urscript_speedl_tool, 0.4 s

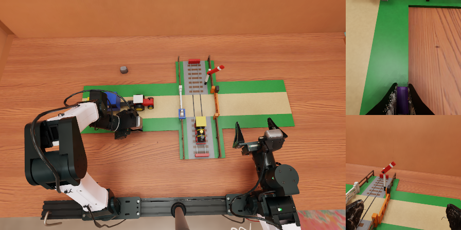R 256 612 190, -12 5 99, 99 -5 12, 96. L -135 776 222, 71 70 1, 4 -2 -100, 14. Camera 795, 0 94 34, 100 0 0

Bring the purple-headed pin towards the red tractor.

speedl(in_tool([0.000, 0.000, 0.000, 0.00, 0.00, 0.00]), a=5) # right
rq_move(1) # right
speedl(in_tool([-0.002, 0.000, -0.001, 0.00, 0.00, 0.00]), a=5) # left
rq_move(255) # left
